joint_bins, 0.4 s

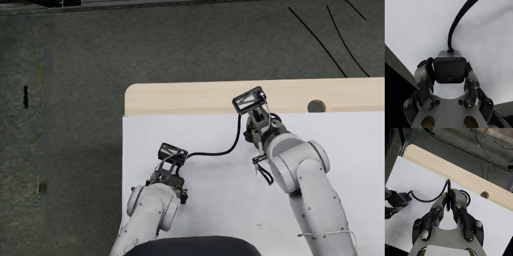R joints -74 -69 73 -106 -69 -3 65, 480 -159 188, 60 27 -76, 44 -90 3, 7. L joints 87 -98 -66 -90 98 2 -68, 338 46 34, 29 -11 -95, -36 -93 0, 69. Camera 186 -8 1347, 23 0 -97, -2 -100 0

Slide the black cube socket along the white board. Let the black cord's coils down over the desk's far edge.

154 123 116 161 111 120 111 0 100 126 129 156 118 133 129 59
